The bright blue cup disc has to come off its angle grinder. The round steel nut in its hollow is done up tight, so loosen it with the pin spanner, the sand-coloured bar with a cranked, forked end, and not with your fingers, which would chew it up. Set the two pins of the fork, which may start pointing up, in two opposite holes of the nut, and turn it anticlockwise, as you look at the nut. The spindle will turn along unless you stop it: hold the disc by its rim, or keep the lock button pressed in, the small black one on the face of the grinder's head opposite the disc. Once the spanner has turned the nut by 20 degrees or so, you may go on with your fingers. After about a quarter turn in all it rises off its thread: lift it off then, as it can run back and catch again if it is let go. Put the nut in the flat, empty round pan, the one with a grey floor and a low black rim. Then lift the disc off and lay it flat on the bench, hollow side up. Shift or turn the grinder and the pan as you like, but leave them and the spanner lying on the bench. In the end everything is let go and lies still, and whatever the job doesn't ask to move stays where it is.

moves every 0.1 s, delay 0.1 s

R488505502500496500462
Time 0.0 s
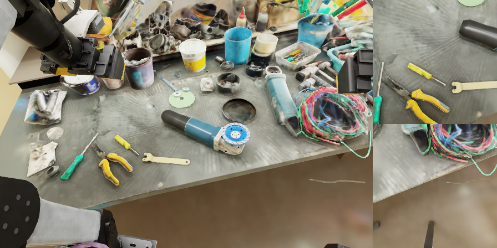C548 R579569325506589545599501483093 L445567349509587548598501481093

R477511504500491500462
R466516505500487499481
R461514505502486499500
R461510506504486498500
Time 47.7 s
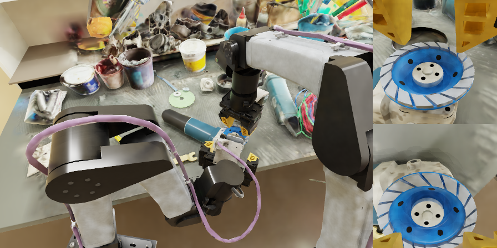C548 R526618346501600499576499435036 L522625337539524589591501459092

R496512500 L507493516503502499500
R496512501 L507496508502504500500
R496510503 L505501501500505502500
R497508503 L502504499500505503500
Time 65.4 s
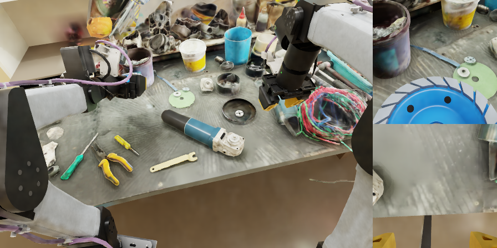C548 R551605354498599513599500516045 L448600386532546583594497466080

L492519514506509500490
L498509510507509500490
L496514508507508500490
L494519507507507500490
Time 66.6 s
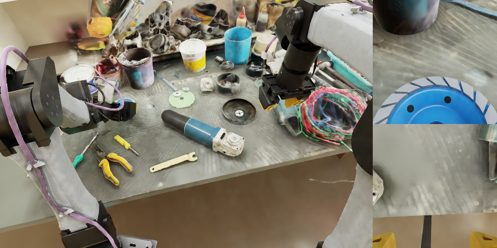C548 R551605354498599513599500516045 L434630393533549581594496465080

L497515509507507500490
L499513507506506500490
L502504508508507500490
L503503509509507500490
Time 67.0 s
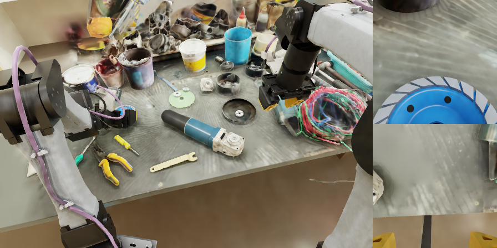C548 R551605354498599513599500516045 L432639394533550580593496464080

L503508507508506500490
L504503505507506500490
L504502502504505499490
L504502500502505499490
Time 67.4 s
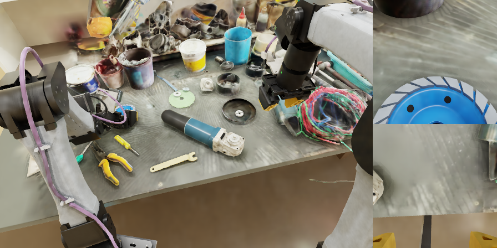C548 R551605354498599513599500516045 L432641396533545583593499463080

L505502499501505498490
L505502499501505498490
L505502499501505498490
L504502499501504499514
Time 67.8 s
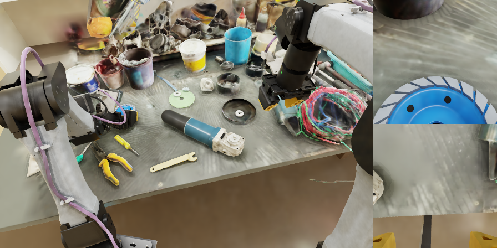C548 R551605354498599513599500516045 L432641396534545583592499462080

L504502498500503499513
L503502498500502499511
L502501499
hold
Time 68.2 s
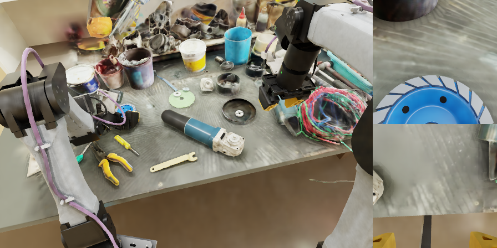C548 R551605354498599513599500516045 L433641396538543582591499459092

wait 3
L499490500
L499480500
L496467493
L493457488
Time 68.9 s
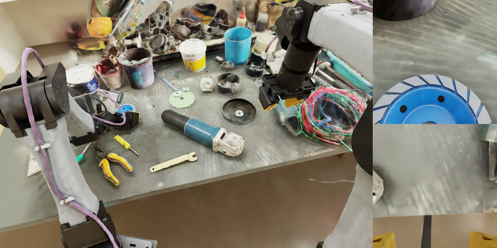C548 R551605354498599513599500516045 L433641396538544582591498459092

L492455484
L496473484
L500490479494501498500
L502498477492501498500
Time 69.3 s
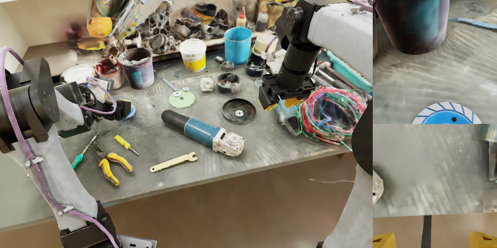C548 R551605354498599513599500517045 L430626395536539585591503460092

L500495476493501498500
L500489479496501498500
L501489482497501498500
L502493482496501498500
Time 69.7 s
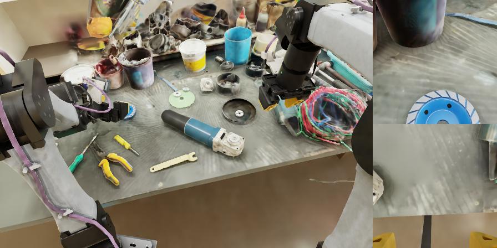C548 R551605354498599513599500517045 L429625391537541583591501459092

L502494483496500498500
L502494483496500499500
L502493483497500499500
L503494485497501499500
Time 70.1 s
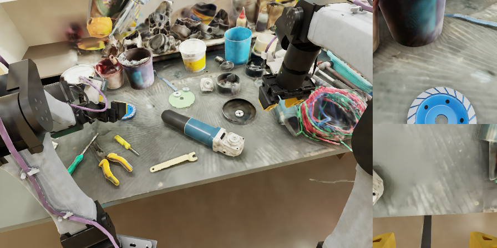C548 R551605354498599513599500517045 L428623389537542583591501459092

L503497487497501498500
L504499488497501498500
L504499489497500498500
L504499490497500499500
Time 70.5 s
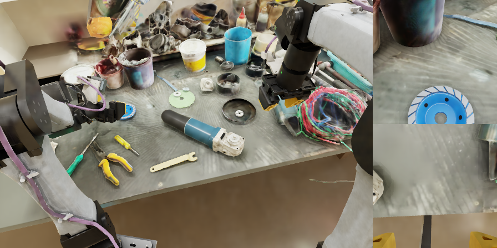C548 R551605354498599513599500517045 L428622388537542583591501459092

L504499490497500499500
L503498492
L502499495
L501501497
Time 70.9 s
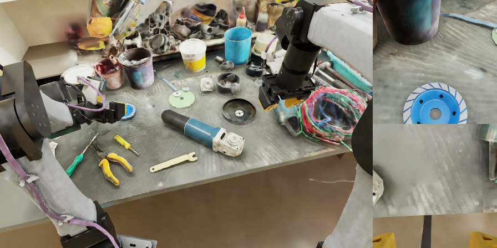C548 R551605354498599513599500517045 L428621386537543582591499459092

L500502498
hold
hold
hold
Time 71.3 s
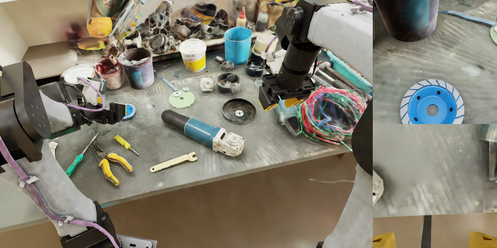C548 R551605354498599513599500517045 L429622386538544582591498459092

hold
hold
hold
hold
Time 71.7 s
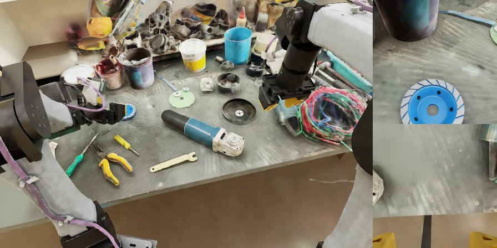C548 R551605354498599513599500517045 L429622386537544582591498459092

hold
hold
hold
hold
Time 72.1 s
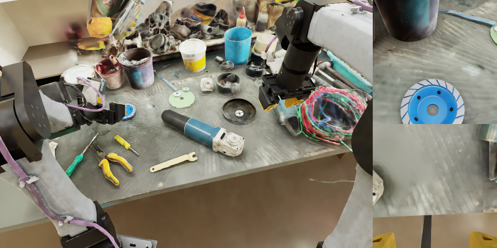C548 R551605354498599513599500517045 L429622386537544582591498459092

hold
hold
hold
hold
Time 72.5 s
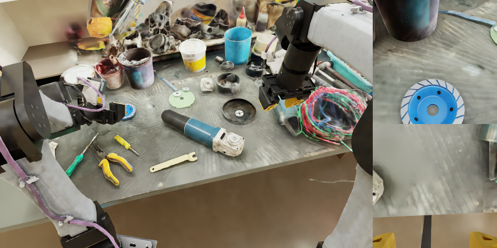C548 R551605354498599513599500517045 L429622386537544582591498459092

done
